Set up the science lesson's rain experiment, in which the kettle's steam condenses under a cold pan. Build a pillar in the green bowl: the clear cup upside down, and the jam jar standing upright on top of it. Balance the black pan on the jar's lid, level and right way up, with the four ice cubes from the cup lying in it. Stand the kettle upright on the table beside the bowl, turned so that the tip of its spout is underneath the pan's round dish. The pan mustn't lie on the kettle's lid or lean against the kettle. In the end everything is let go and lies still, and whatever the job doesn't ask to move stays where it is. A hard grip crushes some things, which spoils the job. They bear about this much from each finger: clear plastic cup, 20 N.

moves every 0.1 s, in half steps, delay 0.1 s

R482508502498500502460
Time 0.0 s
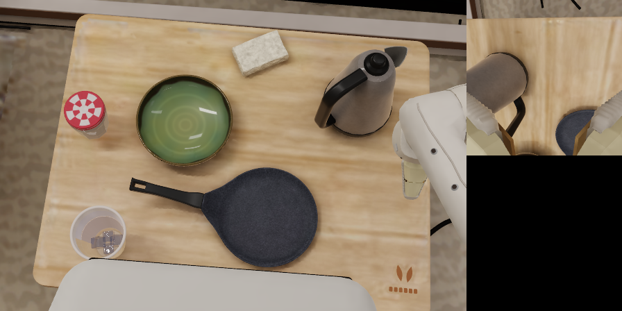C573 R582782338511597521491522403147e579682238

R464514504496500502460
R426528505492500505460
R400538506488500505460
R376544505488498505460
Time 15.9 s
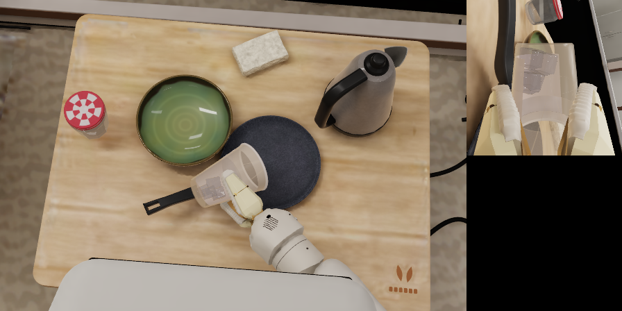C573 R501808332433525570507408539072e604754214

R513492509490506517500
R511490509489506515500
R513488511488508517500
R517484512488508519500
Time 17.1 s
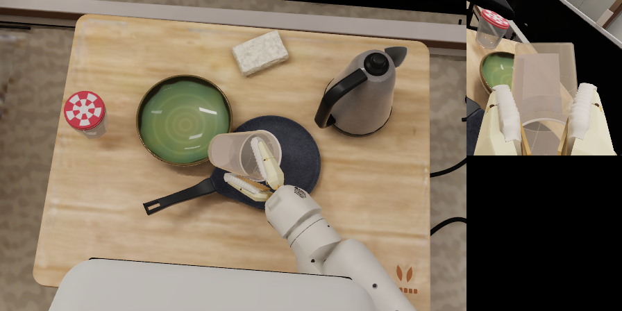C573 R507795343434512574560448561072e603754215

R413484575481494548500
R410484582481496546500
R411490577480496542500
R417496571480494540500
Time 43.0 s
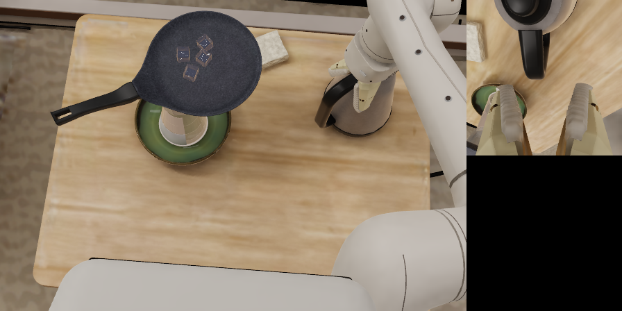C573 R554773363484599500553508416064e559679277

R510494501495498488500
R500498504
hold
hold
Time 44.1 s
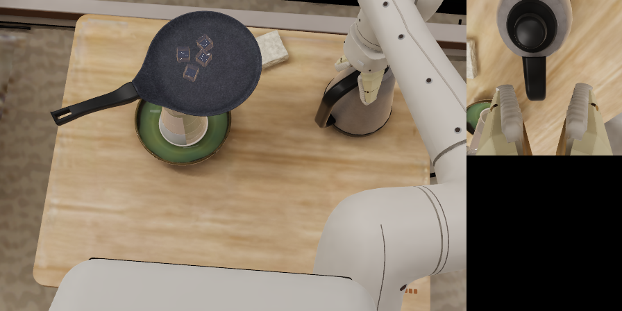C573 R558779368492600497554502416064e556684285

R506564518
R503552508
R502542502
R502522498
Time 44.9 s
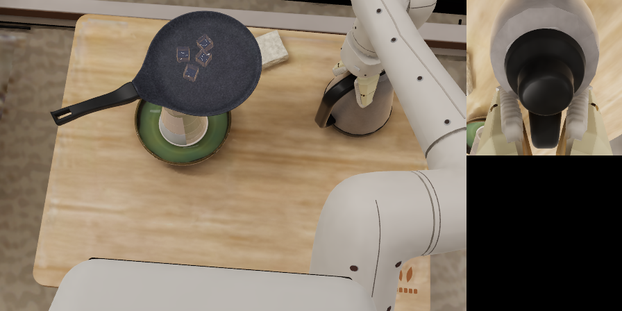C573 R559792371492600496554501416064e557691291

hold
hold
hold
hold
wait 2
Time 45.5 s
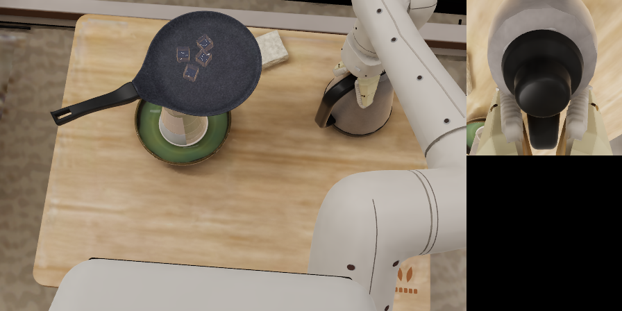C573 R560792371492600496554501416064e556690291

hold
R500500500500500500460
R500500500500500500460
R498498502500500500460
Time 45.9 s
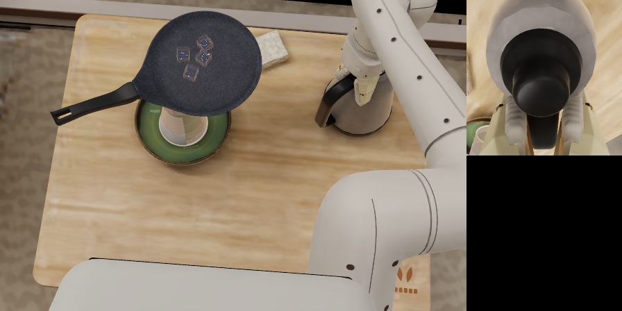C573 R559792371492600496554501416047e556690291

R500500500500500500460
R498488498500500500460
R496476496500500500460
R491456495
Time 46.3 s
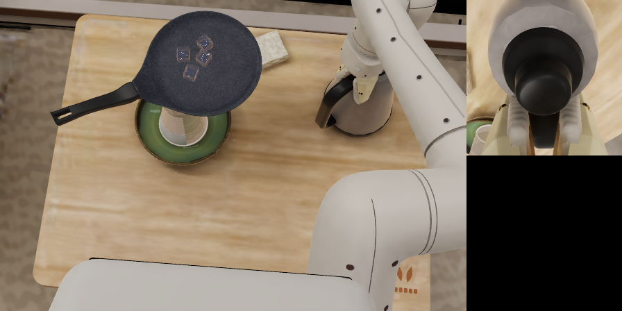C573 R559792371492600496554501416043e556690290

R490440501
R490444503
R494456505
R499472506
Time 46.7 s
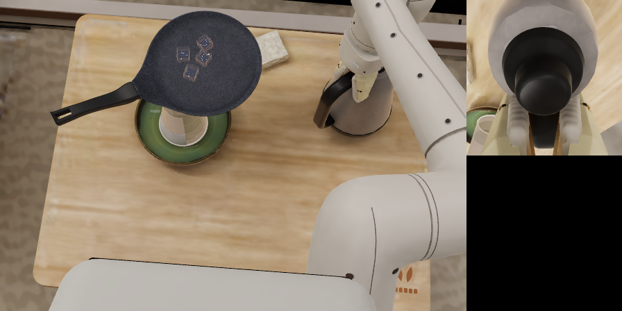C573 R557784369492600495555500416043e555686288

R501482506
R503486506
R503486506
R503486506
R503486506
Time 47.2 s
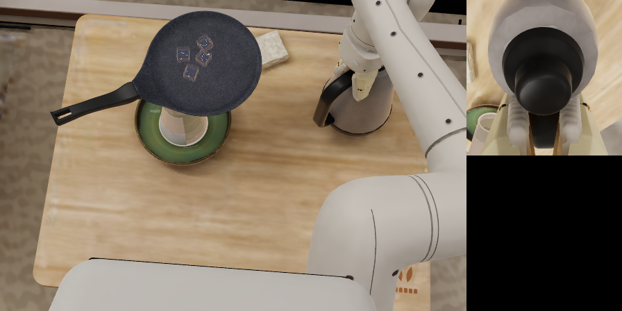C573 R557783369492600495555500416043e555686288

R500490504
R500496502
hold
hold
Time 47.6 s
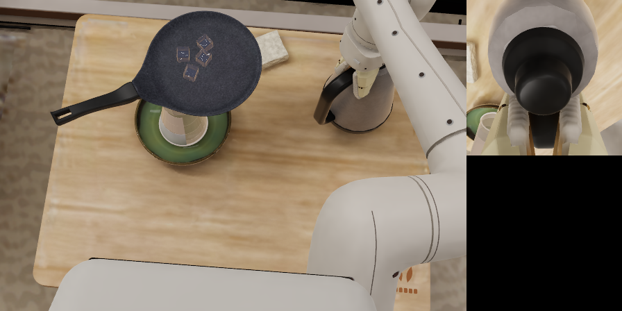C573 R557782370492600496554501416043e555685287

R495504494500488500490
R491508487500476500490
R481522474500460500490
R478532464500448500490
R480530464498442500490
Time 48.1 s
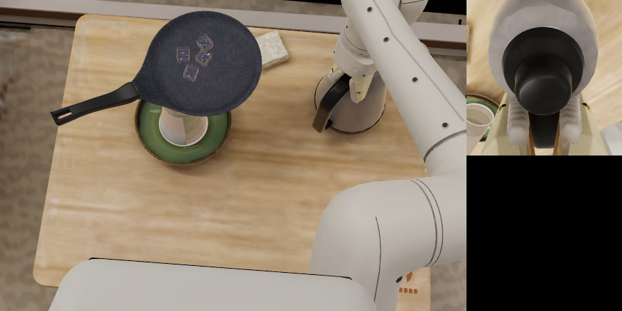C573 R555784366493600495573502431043e555684286

R483526470500440500490
R486518479500438500490
R488512485498438500490
R493506495500438500490
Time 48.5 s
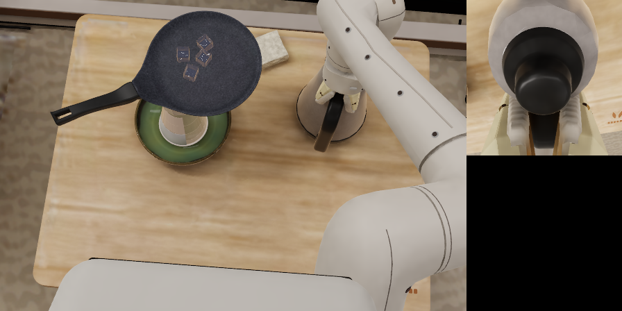C573 R552789361496600492596501472043e556683284

R496504500500436500490
R498498504500436500490
R501498506498438500490
R501496508500438500490
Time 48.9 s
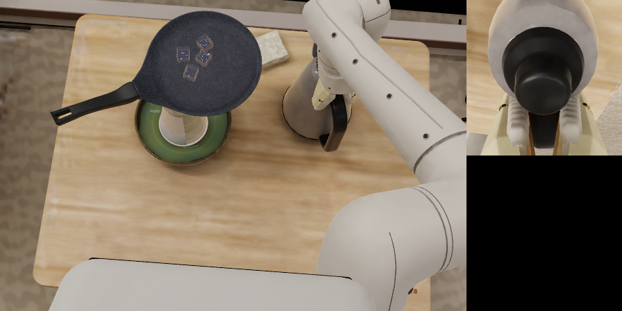C573 R552789362500600491598502520043e556683284

R503496512500438500490
R503494512500436500490
R505494512500436500490
R508492515500438500490
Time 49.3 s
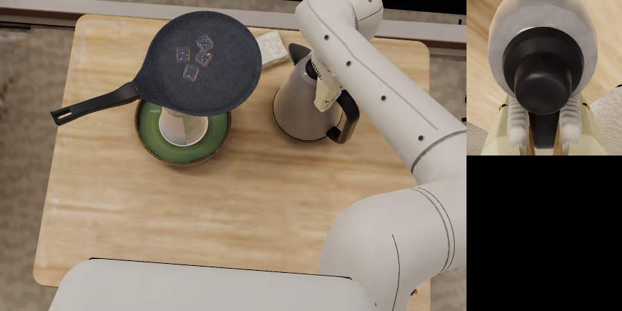C573 R554788365504600492576502565043e556683283

R510492515500438500490
R510492517502438502490
R510492517502438502490
R500494518500444500490
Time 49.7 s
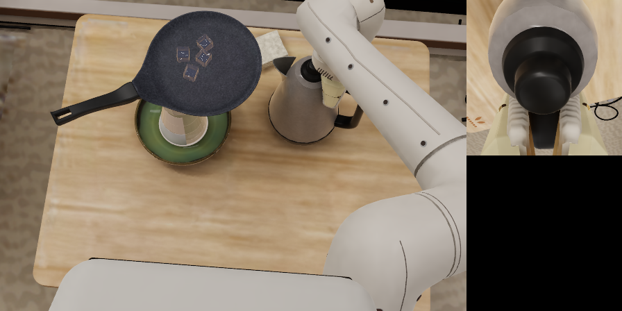C573 R556786369507600495537502593043e557683282

R490496517500448500490
R475502513500468500490
R473508507500488500490
R482508502500494500490
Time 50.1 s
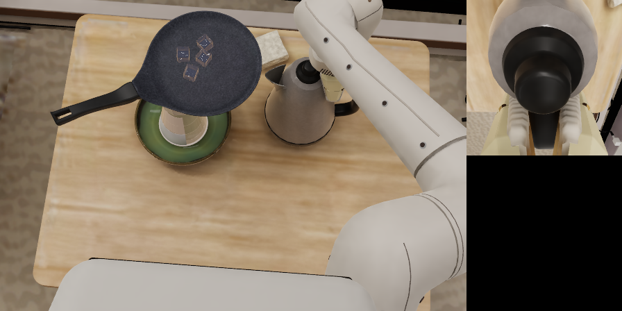C573 R554785373509600497508502600043e558683282

R488506499
R496504498
R498502498
R498502500
R498504500
R498502500
R498502498
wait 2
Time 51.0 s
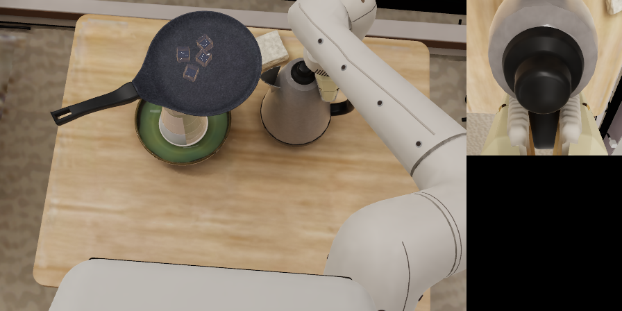C573 R552786373509600497506502600043e557683282

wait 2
R486504501
R472508503
R456510504
R452512505
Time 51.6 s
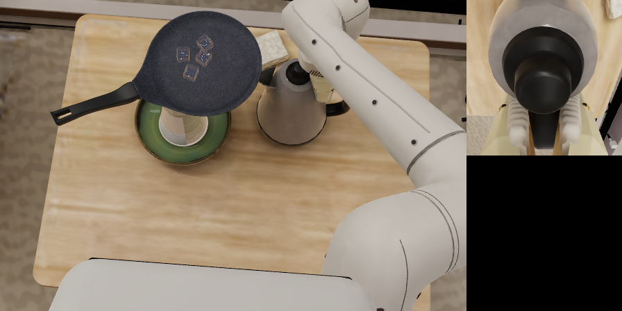C573 R548787373509600497507502600043e556683283

R460514504
R470516503
R486518501
R494522499
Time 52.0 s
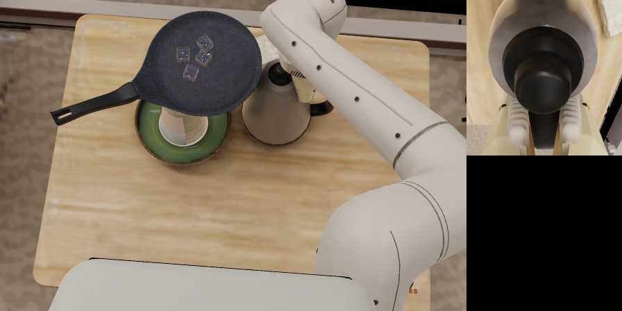C573 R541789374509600498506502600043e554684286

R500514498
R500506498
hold
hold
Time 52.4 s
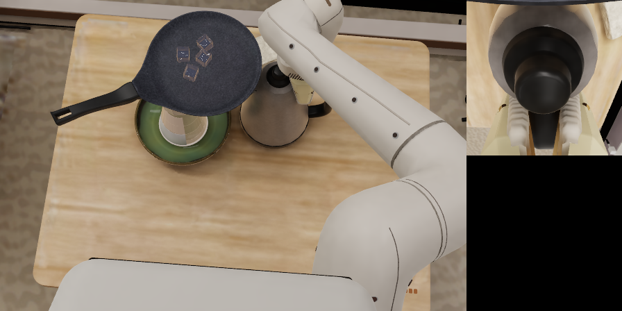C573 R541791374509600498506502600043e554684286

R500502498500500500522
R500502500500500500522
R500502498500500500518
R502504498
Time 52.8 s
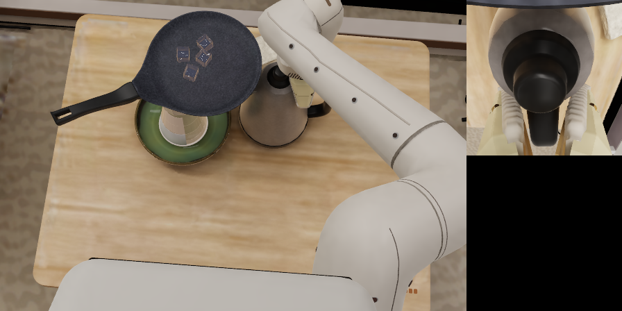C573 R541791374509600498506501600062e554684286

R500488498
R500470498
R496436502
R492412505
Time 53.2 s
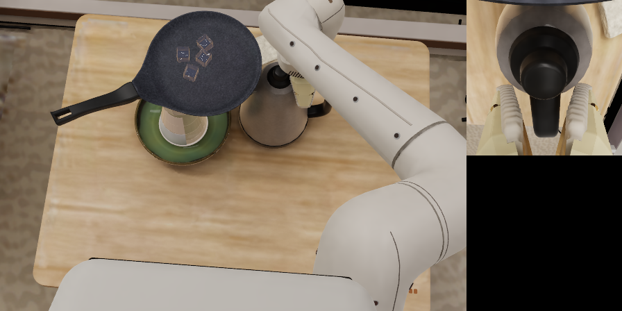C573 R541787374509600497506502600063e553683285

R497408508
R503418510
R509444509
R511464509
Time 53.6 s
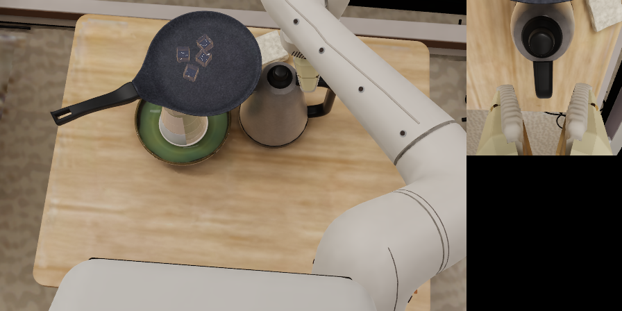C573 R541770375509600498506502600063e552679282

R507484505
R500494504
hold
hold
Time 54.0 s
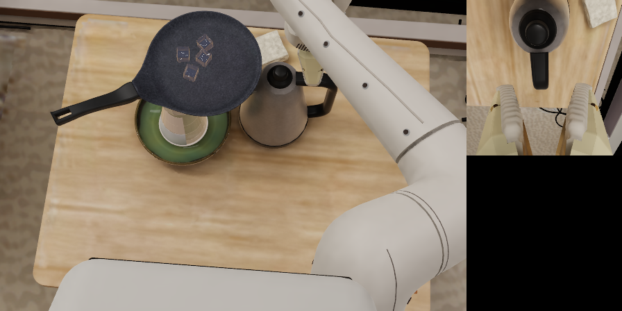C573 R542767376509600498506501600064e552678282

hold
hold
hold
hold
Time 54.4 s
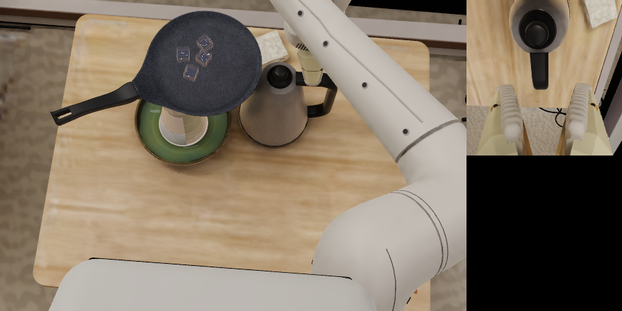C573 R542767376509600498506501600064e552678282

hold
hold
hold
hold
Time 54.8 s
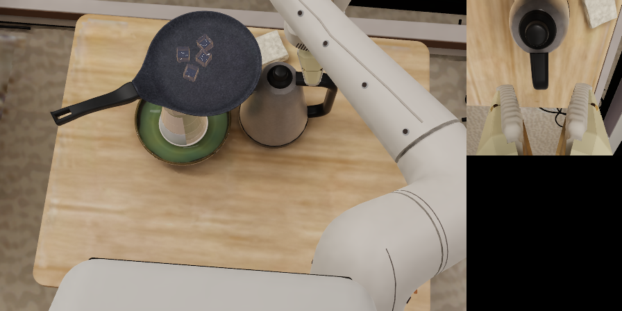C573 R542767376509600498506502600064e552678282

hold
hold
hold
hold
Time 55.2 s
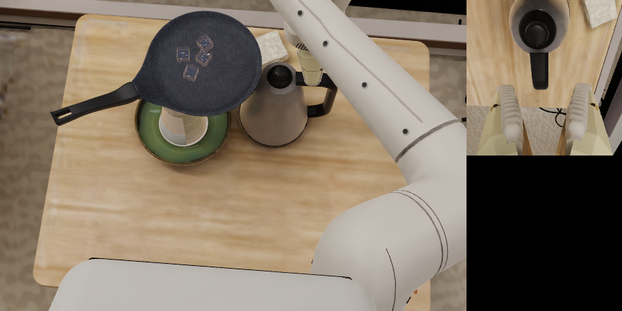C573 R542767376509600498506502600064e552678282

done
